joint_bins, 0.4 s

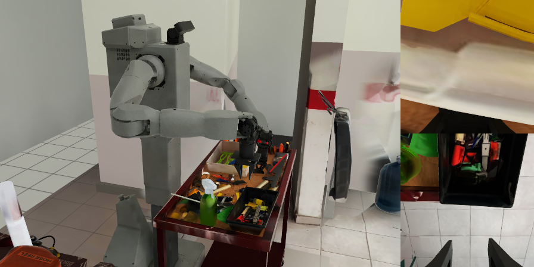R joints -56 -70 62 96 9 -22 86, 560 -426 270, 0 2 -100, 100 1 0, 31. L joints 55 43 -89 -87 -32 -31 66, 515 162 19, -11 -3 -99, -16 99 -1, 33. Torso joints -135. Base. Head 0 58. Camera 810 -1667 903, -31 89 -34, 94 33 0

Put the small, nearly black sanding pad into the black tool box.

128 128 128 128 128 128 128 91 137 132 132 120 144 128 144 79 128 128 128 128 128 128
